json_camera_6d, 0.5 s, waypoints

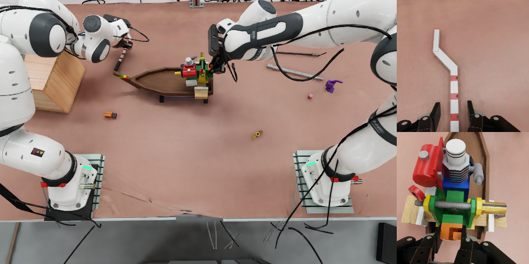R 55 -272 1030, -46 33 83, 0 -93 37, 29. L -385 -451 1259, 6 -11 99, 96 26 -3, 42. Camera 1027, 0 -37 -93
{"right": {"position": [0.055, -0.272, 1.030], "rotation": [-0.889, -0.165, -0.427, -0.003, -0.931, 0.365], "gripper": 0.029}, "left": {"position": [-0.385, -0.451, 1.259], "rotation": [0.256, -0.958, -0.126, 0.965, 0.262, -0.027], "gripper": 0.042}}

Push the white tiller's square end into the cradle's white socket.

{"right": {"position": [0.055, -0.272, 1.030], "rotation": [-0.890, -0.164, -0.425, -0.003, -0.931, 0.364], "gripper": 0.000}, "left": {"position": [-0.384, -0.454, 1.271], "rotation": [0.249, -0.960, -0.127, 0.967, 0.255, -0.029], "gripper": 0.042}}
